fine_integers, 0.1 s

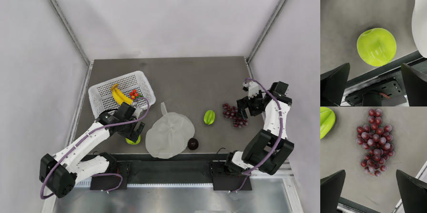R 265 -396 143, 51 25 -82, 44 -90 0, 86. L 160 202 106, 31 -17 -94, -50 -87 0, 87. Camera -163 18 963, 49 3 -87, 0 -100 -3
26524,-39644,14346,-28005,-6470,-8762,8599,15962,20206,10579,29034,-7722,5281,8660

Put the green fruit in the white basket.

27088,-40651,14043,-27823,-6110,-9238,8638,15971,20200,10581,29036,-7722,5277,8660
